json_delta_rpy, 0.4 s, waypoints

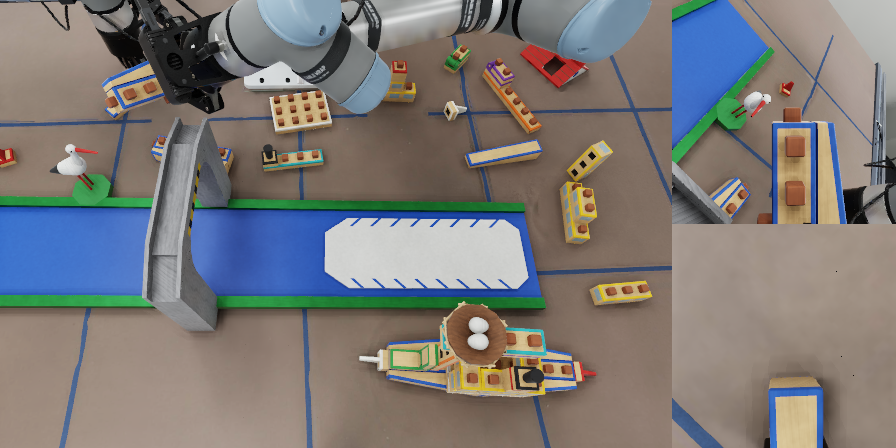R 108 -351 8, 0 1 -100, 70 71 1, 32. L 358 -198 283, -33 -65 -68, -68 -33 65, 14. Camera 845 -9 791, -42 7 -91, 8 100 5

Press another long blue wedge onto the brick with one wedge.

{"right": {"position": {"x": -0.1, "y": 0.2, "z": 10.0}, "grip": 0.00}, "left": {"position": {"x": -0.1, "y": 0.0, "z": 0.2}, "grip": 0.00}}
